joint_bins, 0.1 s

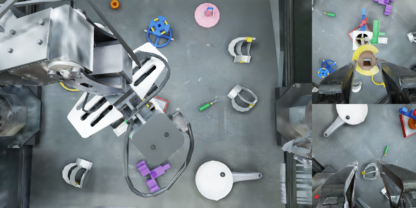R joints 26 -52 42 -1 72 -30, -79 -291 245, -18 41 -89, 58 78 24, 30. L joints 8 11 -32 -13 102 50, 18 45 335, -19 -16 -97, -69 73 1, 31. Camera -4 6 721, 6 0 -100, 0 -100 0

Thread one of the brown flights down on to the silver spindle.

128 128 128 128 128 128 129 128 128 129 128 127 129 0
